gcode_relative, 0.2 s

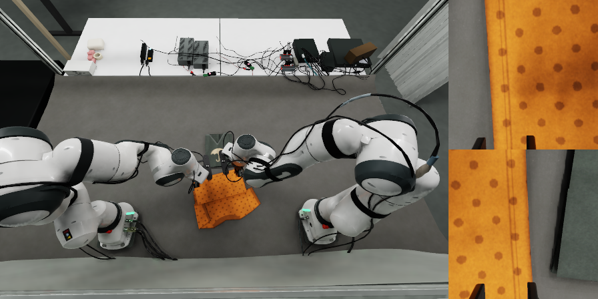R 236 -90 77, -1 5 -100, 98 20 0, 34. L 186 123 75, 0 -6 -100, -98 -21 1, 33. Camera -63 -5 1060, 39 -2 -92, -2 -100 2

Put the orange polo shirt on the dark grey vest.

T1 G91 G1 X0.2 Y0.5 Z0.2 A0.0 B0.0 C0.0 S34.1
T2 G91 G1 X-0.4 Y-0.2 Z0.0 A0.0 B0.0 C0.0 S34.0
